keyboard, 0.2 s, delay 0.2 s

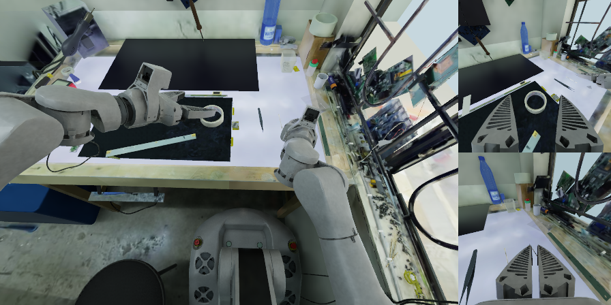R 261 531 425, 36 54 76, 90 1 -43, 14. L -103 424 419, 49 59 65, 80 0 -60, 119. Camera 551, 0 87 49, 100 1 0

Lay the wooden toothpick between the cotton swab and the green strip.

R> a10 r28 s20 z19
